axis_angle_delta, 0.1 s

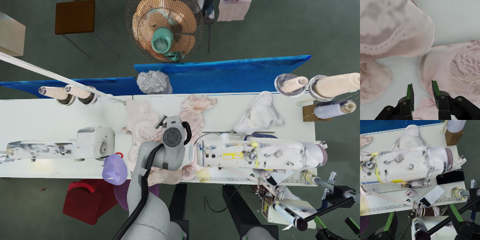R 347 -313 395, 49 0 -87, -1 -100 0, 88. L 601 199 57, 1 3 -100, 84 -54 0, 36. Camera 625 113 912, 6 9 -99, 0 -100 -9

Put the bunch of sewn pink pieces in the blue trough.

left position: 0.6 -0.1 -0.7; rotation: 0.23 0.00 0.97 1.4; gripper: 3.6
